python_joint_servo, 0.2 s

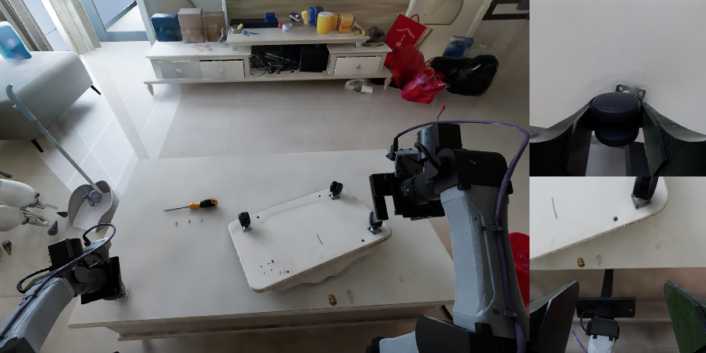R joints -11 86 109 -87 -4 -10, 273 -357 296, 44 -1 -90, -1 -100 1, 87. L joints 25 73 38 -32 6 11, 223 406 41, 40 8 -91, 23 -97 1, 48. Camera -47 -39 800, 68 -2 -73, -5 -100 -1
right.servo_j([-0.195, 1.501, 1.906, -1.526, -0.073, -0.175])
right.gripper.move(0.087)
left.servo_j([0.445, 1.267, 0.666, -0.558, 0.098, 0.195])
left.gripper.move(0.048)

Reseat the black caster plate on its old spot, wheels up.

left.servo_j([0.184, 1.216, 0.867, -0.837, 0.050, 0.091])
left.gripper.move(0.035)
